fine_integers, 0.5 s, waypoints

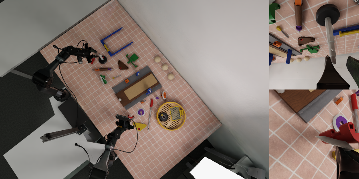R 283 -187 80, 58 5 -81, 57 -74 36, 2. L 398 356 153, 59 -27 -76, 43 90 2, 32. Camera 341 -178 1400, 9 11 -99, 78 -63 0
28334,-18676,8030,26336,10485,8793,233,39757,35584,15287,5492,23749,-1824,3226

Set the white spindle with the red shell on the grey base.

28318,-18672,8018,26337,10484,8793,0,39367,35494,14808,5471,23891,-2023,3260
